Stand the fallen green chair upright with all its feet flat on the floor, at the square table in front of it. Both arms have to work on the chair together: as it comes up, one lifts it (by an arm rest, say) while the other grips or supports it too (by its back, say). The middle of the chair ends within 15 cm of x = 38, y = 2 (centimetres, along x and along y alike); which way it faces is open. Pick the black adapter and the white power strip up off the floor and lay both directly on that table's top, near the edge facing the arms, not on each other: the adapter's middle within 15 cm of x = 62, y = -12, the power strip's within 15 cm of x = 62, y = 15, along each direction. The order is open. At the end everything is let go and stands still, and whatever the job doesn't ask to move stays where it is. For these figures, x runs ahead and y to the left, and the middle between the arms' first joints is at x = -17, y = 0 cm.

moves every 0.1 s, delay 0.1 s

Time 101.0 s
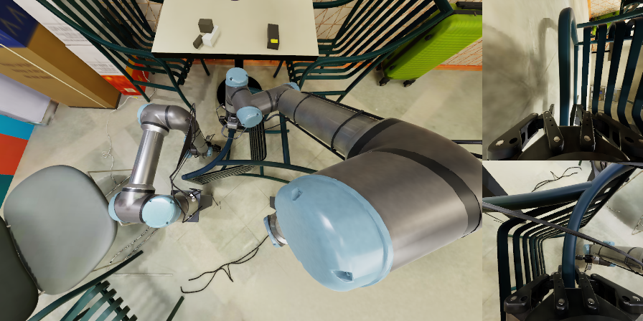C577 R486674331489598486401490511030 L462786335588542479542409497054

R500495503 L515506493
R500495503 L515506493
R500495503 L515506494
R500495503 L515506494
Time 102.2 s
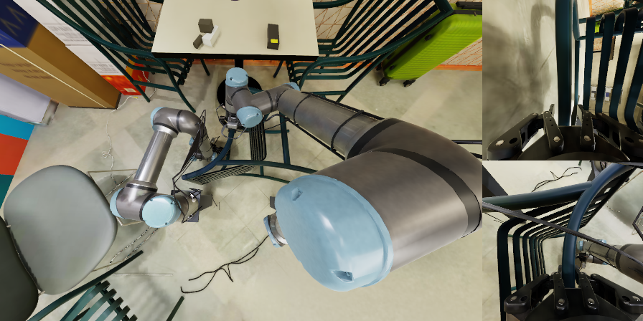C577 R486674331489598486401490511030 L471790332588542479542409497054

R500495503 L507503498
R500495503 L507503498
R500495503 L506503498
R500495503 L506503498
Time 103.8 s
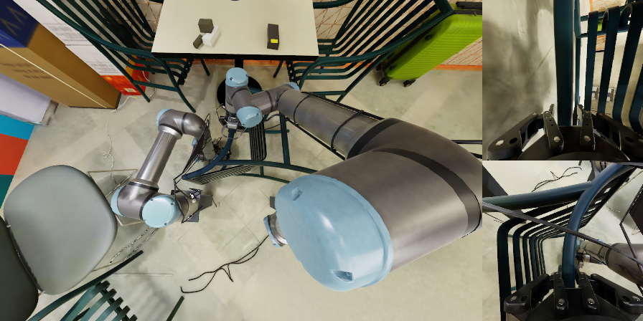C577 R486674331489598486401490511030 L475792331588542479542410497047

R500495503 L501501499500500500493
R500495503 L501501499500500500495
R500495503 L501500500500500500494
R500495503 L500500500500500500494
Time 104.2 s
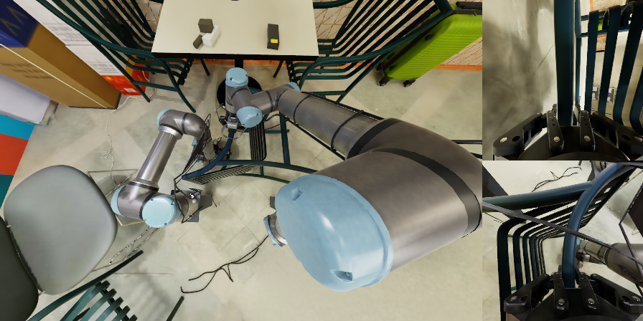C577 R486674331489598486401490511030 L476792331588542479542410497041

R500495503 L500500500500500500494
R500495503 L500500500500500500495
R500495503 L500500500500500500494
R500495503 L500500500500500500495
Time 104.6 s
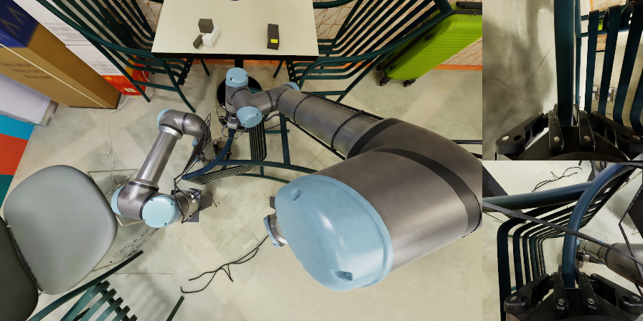C577 R487674331489598486401490511030 L476792331588542479543410497036

R500495503 L501499500500500500494
R500495503 L501499500500500500495
R500495503 L501498501500500499466
R500495503 L501498501500500499466
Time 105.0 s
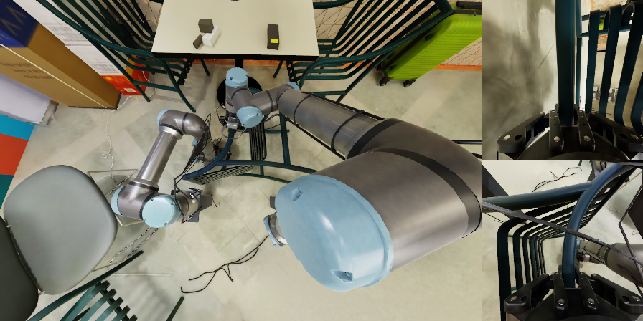C577 R487674331489598486401490511030 L476792331588543479543410497034

R500496503 L501499500500500499466
R500496503 L501499500
R499496503
R499497503
R499497503
R499497503
R499497503
R499497503
R499497502
R499497502
R499497502
R499497502
R499497503
R499497503
R499497503
R499497503
R499497503
R499496502 L501498501
R500495502 L500497500
R500495502 L500497500
R500494502 L500496500
R500493501 L500495500
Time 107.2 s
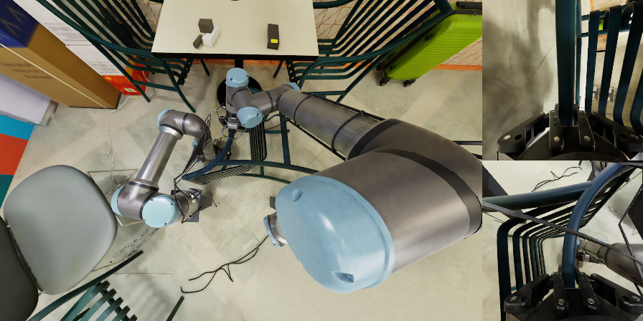C577 R487674331489598487401490511030 L476792330588542478542409497034

R500492501 L500494501
R500490501 L500492501
R499489502 L499491502
R500500500500500500490 L500500500
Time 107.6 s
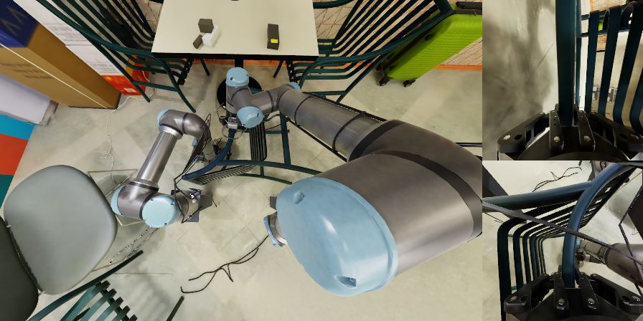C577 R487673331489598487401490511030 L476791330588542478542409497034

L500500500
L501506501
L502511500
R499505501 L503515500
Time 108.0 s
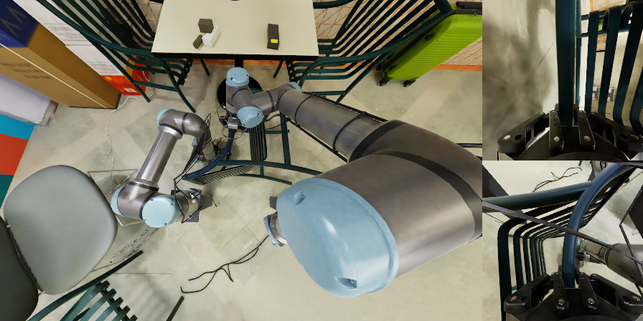C577 R487673330489598486401490511030 L476792330588542479542409497034

R499509502 L502514499
R498513502 L500512499
R499517502 L499509499
R499520502 L498507499
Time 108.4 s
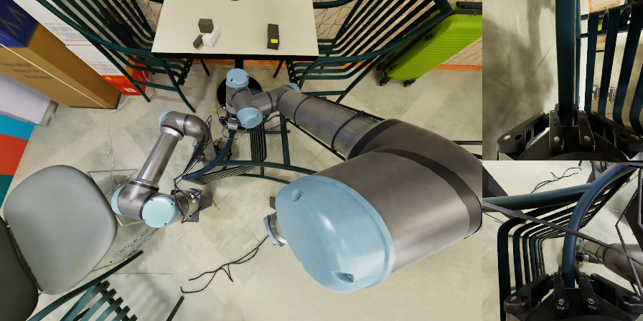C577 R486675330488598486401489511030 L477794330589541479541409496034

R500518501 L499504499
R502514500 L500507499
R503512500 L501505499
R503517500 L502510500
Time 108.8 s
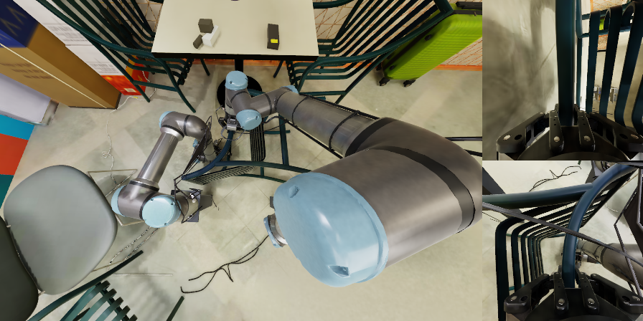C577 R485676330487598487401489511030 L476796330588542479542409497034

R504520500 L501508500
R505518500 L501506500
R506515500 L500504500
R507514500 L500503500
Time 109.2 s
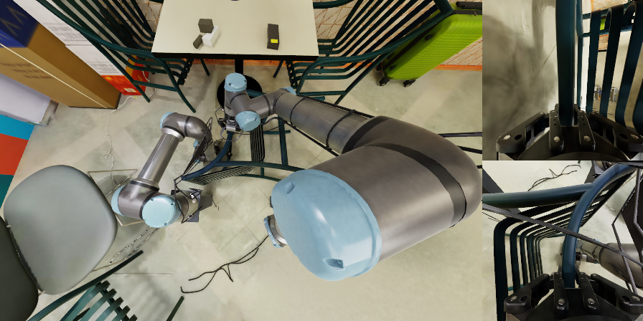C577 R484678331487598487401488511030 L477797330588542478542409497034

R508513500
R509511500
R509511500
R510510500
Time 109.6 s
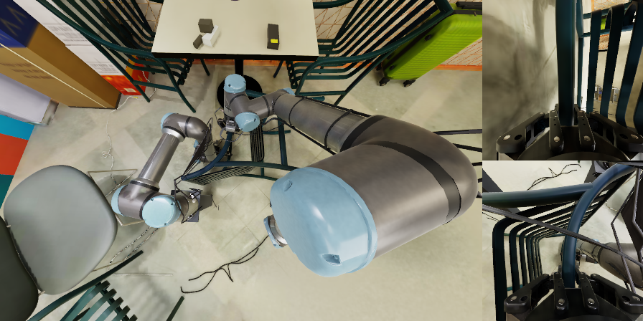C577 R483679331487598488401488511030 L477798330588542478542409497034

R510509500 L499498500
R510509500 L499498500
R510509500 L499498500
R510509500 L499498500
R510509500 L499498500
R510509500 L499498501
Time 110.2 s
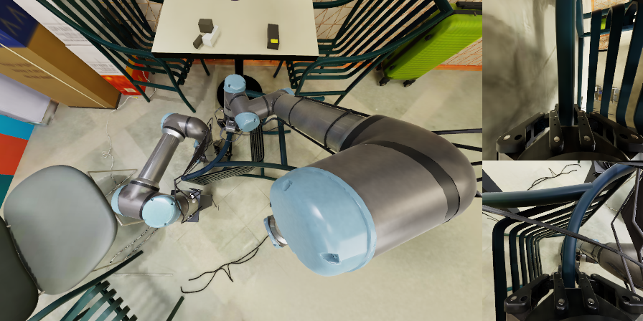C577 R483679330487598487401488511030 L477798330588542478542409497034

R510509501 L499498501
R510509501 L499498501
R510508501 L499498501
R510509501 L499497501
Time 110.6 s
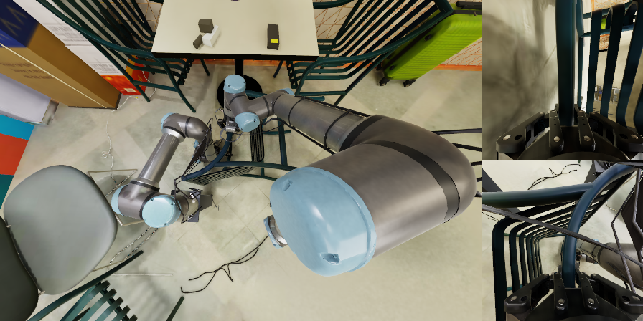C577 R483679330487598487401488511030 L477798330588542478542409497034

R509508501 L498497501
R509508501 L498497501
R510508501 L498497502
R510508501 L499497502
R510508500 L499497501
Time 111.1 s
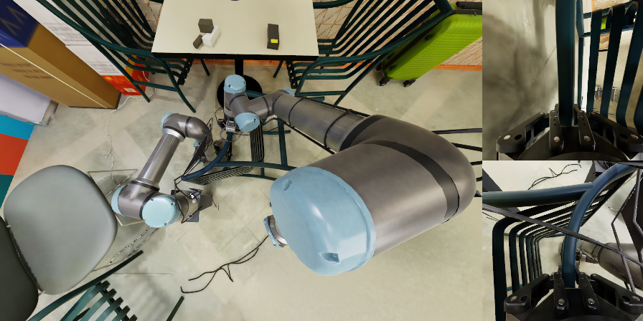C577 R483679330487598488401488510030 L477798330588542478542409497034

R510508500 L499497501
R509508500 L499497501
R509508500 L499497501
R509508500 L499497501
R509508500 L500500500
R509508501
R509507501
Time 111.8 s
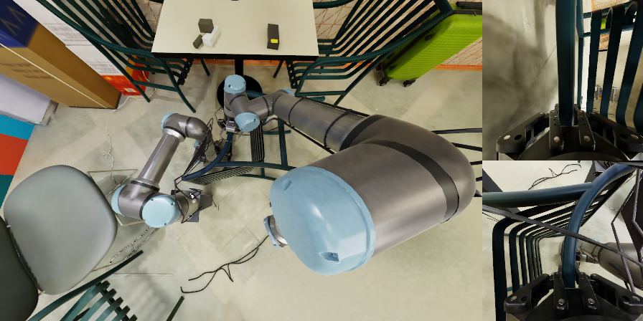C577 R484680330487598487401488511030 L477798330588542478542409497034

R509507501 L501504498
R509507500 L502503498
R509507500 L503503499
R509507501 L504507498
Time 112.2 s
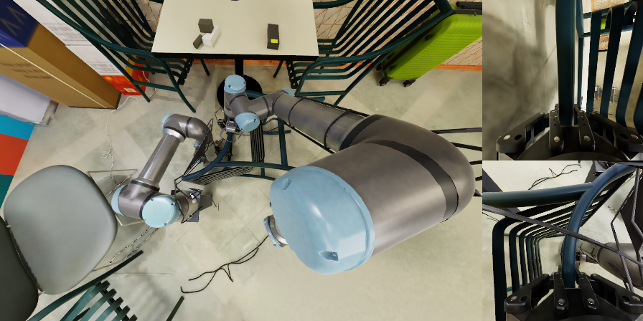C577 R484680330487598487401489511030 L478799330588541478542409497034

R508506501 L503507498
R508505501 L502506498
R507504501 L501505498
R507503501 L500504498
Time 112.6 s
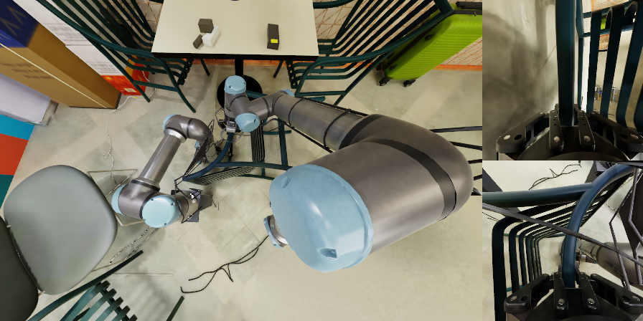C577 R484681330487598487401489511030 L479800329589541479541409496034

R507503502 L499503498
R507503502 L499503499
R507503502 L498503499
R506502502 L498503499
R506502502 L498503499
R506502502 L498503498
R506502501 L498503498
R506502501 L498503498
R506502501 L498503498
R506502502 L498503498
R506502502 L498503498
R506502502 L498503498
R507502501 L498502498
R507501501 L498502498
R508501501 L498501498
R508500501 L498500498
R509499501 L498500499
R510499502 L498499499
R510498502500501500490 L498498499499500502490
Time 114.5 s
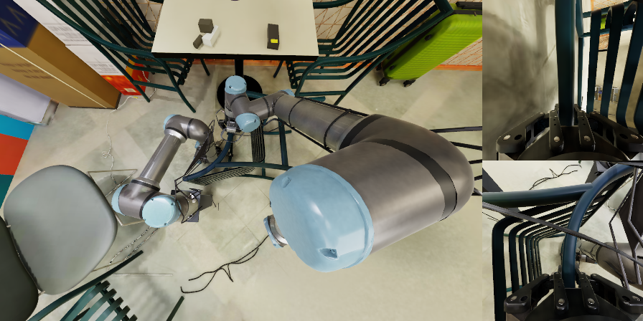C577 R484681330487598487401489511030 L479799329589541478541409496034

R511498502 L499498499
R512497502 L499497499
R512496502 L499497499
R513496502 L499496499500500503490
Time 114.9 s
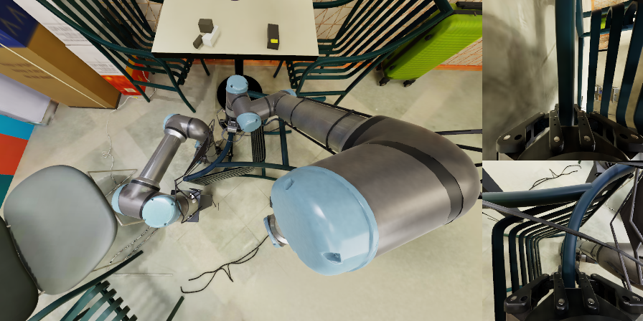C577 R485680330487598487401488511030 L479798329588542478542409496034

R513495502500500500490 L499495499
R514495502 L499495499
R514494502 L499494499
R514495502500500501490 L499494499500500503490
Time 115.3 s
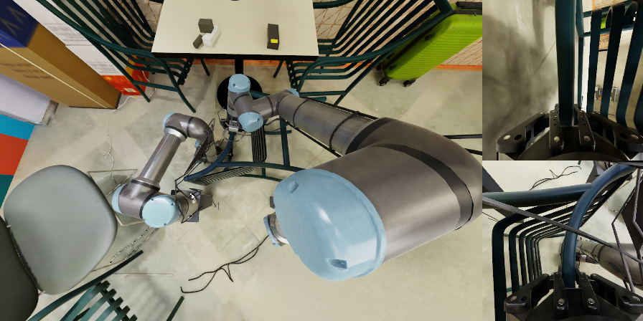C577 R487678330486598487401487511030 L479797329588543478543410496034

R514495502 L499495499
R513495502 L499495499
R512496502 L499496499
R511497502 L499497499
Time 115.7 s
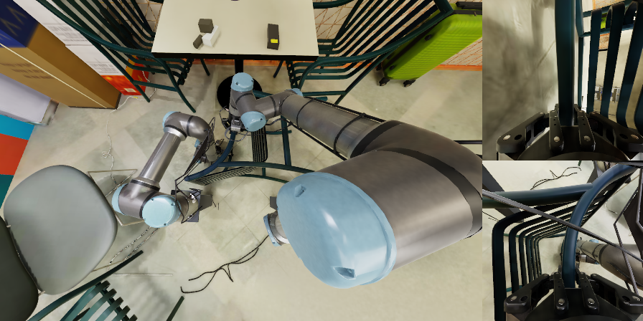C577 R488677330484598487402486510030 L479795329587544478544410496034

R510498502 L499498499
R509499502
R509500502
R508500502
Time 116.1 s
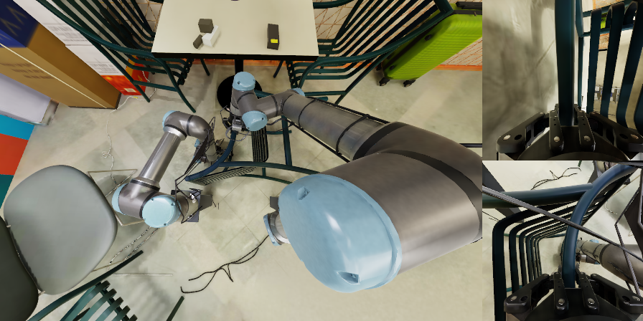C577 R489676330484598487402485510030 L480795329587544478545411496034

R507500502
R507501502
R507501502
R507501502
R507501502
R507501502
R507501502 L498501500
R507501502 L498501500
R507501502 L498501500
R507501502 L498501500
R507500502
R507500502 L498501500
R507499502 L498500500
R507499502 L498499500
R506499502
R506498502 L498499500
R506498502 L498499500
R505498502 L498498499
R505497502 L498498500
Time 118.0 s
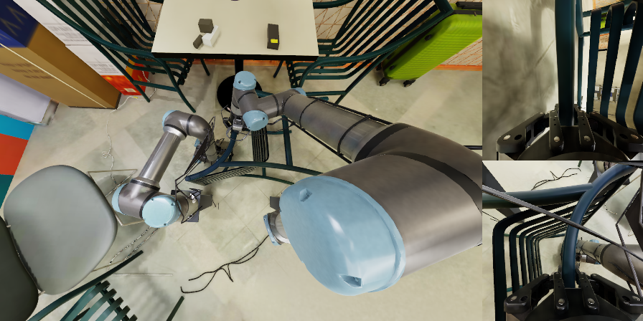C577 R490675330484598486402485510030 L480794329587544478545411496034

R505497503 L499498500
R504497503 L499498500
R504497503 L499497500
R504497503 L499497500
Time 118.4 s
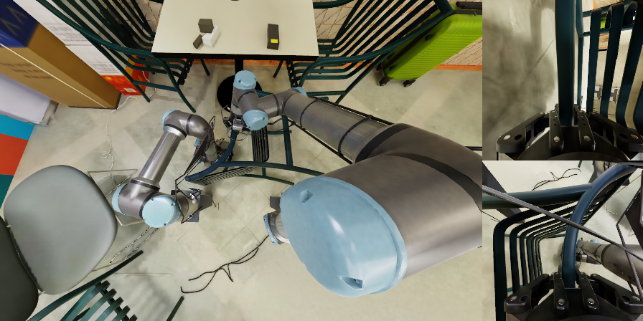C577 R490675330484598486402486511030 L480793329587545478545411496034

R504496503 L499497500
R503496503 L499497500
R503496503 L499497500
R503496503 L499496500
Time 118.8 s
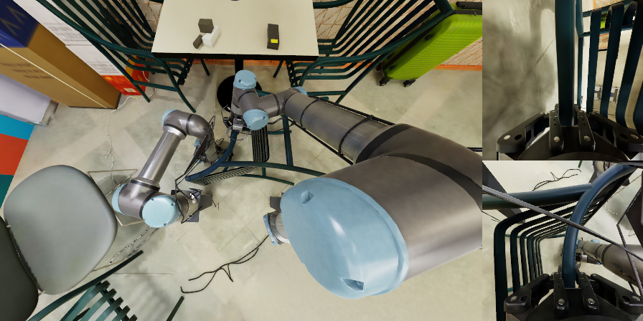C577 R490674330485598486402486511030 L479793329587545478545411496034

R502495503 L499496500
R502495503 L499496501
R502495503 L499495501
R501494503 L500495501
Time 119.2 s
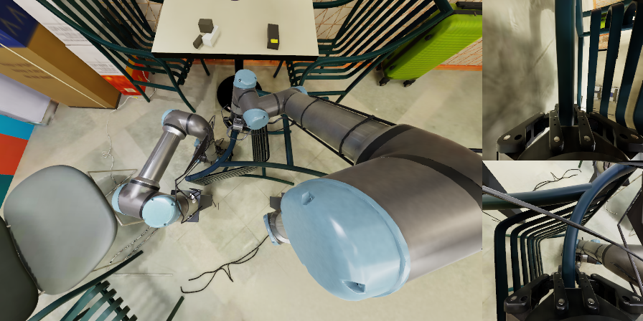C577 R491674330485598486402486511030 L479792329587545478545411496034

R501494503 L500495501
R501494503 L500495501
R500494503 L500494502
R500494503 L500495502
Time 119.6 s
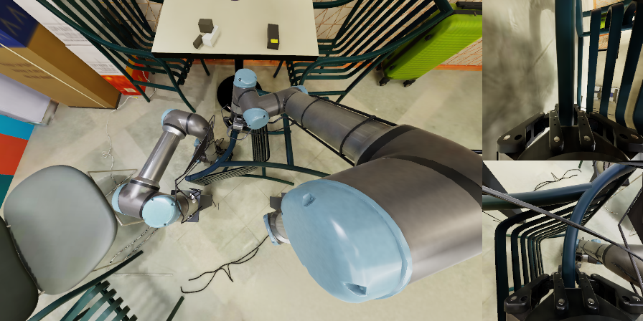C577 R491673330485598486401487511030 L479792328587545478545411497034

R500495503 L500496502
R500495503 L500496502
R500496502 L500497502
R499496502 L500497502
R499496502 L500497502
R499496502 L500497502
R499496503 L501497502
R499497503 L501498502
R499497503 L501498502
R499497503 L501498502
R499497503 L501498502
R499497502 L501498502
R499496502 L501497502
R499495502 L501496502
R499495502 L501496502
R499494502 L501495502
R499493503 L501495502
R499493503 L501494503
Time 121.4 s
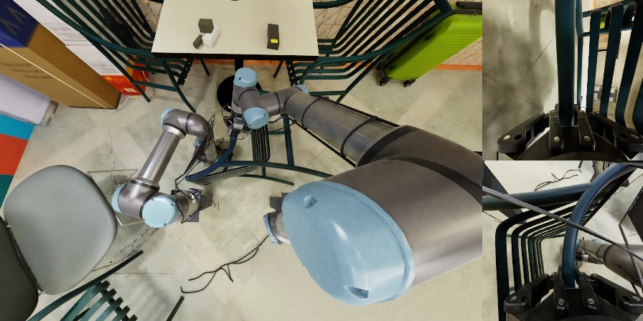C577 R491673330486598486401487511030 L479791328587545478545411497034

R499493503 L501494503
R499493503 L501494503
R499492503 L501493502
R499492502 L501493502
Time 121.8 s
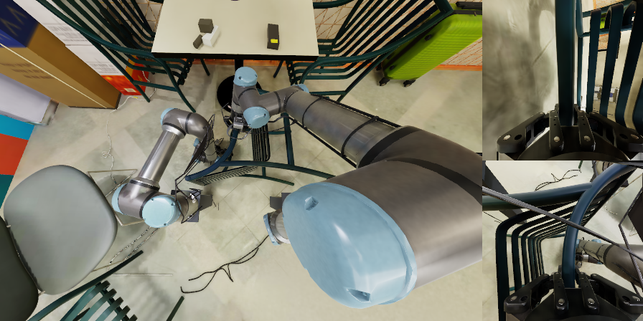C577 R491672330486598486401487511030 L479790328587545478545411497034

R498491502 L501492502
R498491502 L501492502
R499490502 L501491502
R499490502 L500491502500500501490
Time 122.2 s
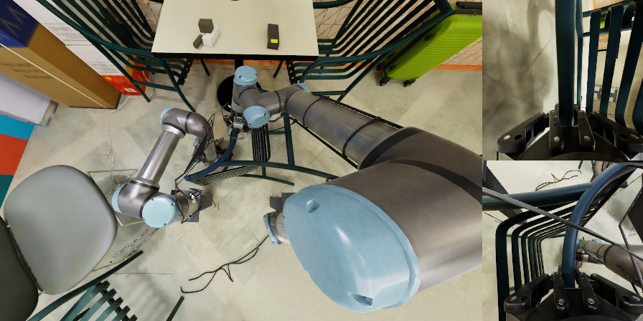C577 R492671330486598486401487511030 L479789328587545478546411497034

R500489502501501502490 L498490503
R500488502 L497489503501500502490
R501486502501501503490 L495486502
R501484501501501504490 L494484502501501503490
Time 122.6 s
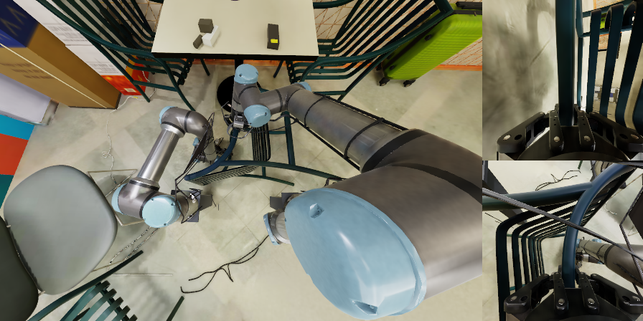C577 R492669330485598486402487511030 L479787328586546478546412497034

R502482501501500505490 L492481502501501503490
R502480501501500505490 L491479502501501504490
R502483501501500504490 L492482502500501503490
R502482500501501504490 L492481502500501503490
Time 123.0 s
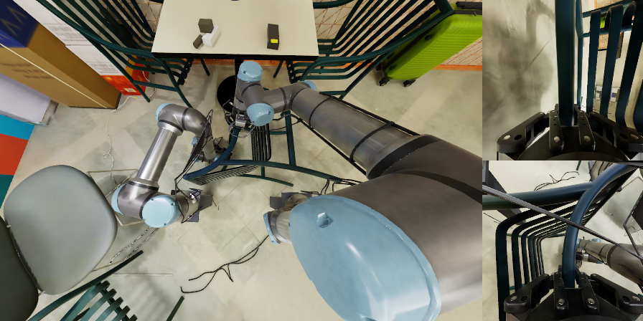C577 R493665330482597487402484512030 L477783328584548477549413496034

R502481500501501504490 L491480502500501503490
R502482500500501504490 L491481502501501503490
R503481500500501505490 L491480502501501504490
R503480500500501505490 L490479502501501504490
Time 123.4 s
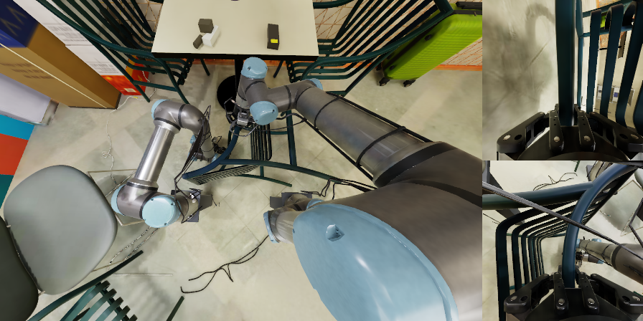C577 R494662329480597487403481512030 L474779328583551477551414496034

R503481500501501505490 L491480502501501504490
R503480500501501505490 L490479503501501504490
R503480500501501505490 L490478502501501504490
R502481500501500505490 L491479502500501503490
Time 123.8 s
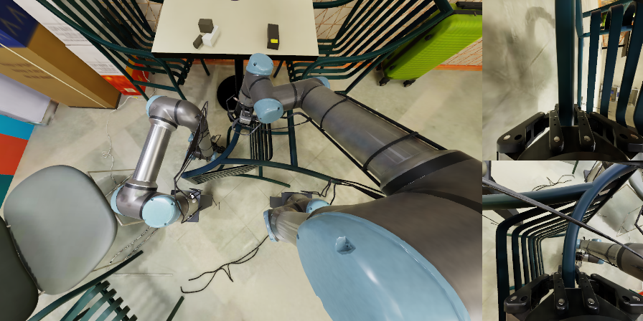C577 R495658329476596487403478513030 L472775328581554476554416495034

R503481500501500505490 L490479502500501504490
R503480500501500505490 L490478502500501504490
R503482500501501505490 L491479502501501503490
R503481500501501505490 L490479502501501504490
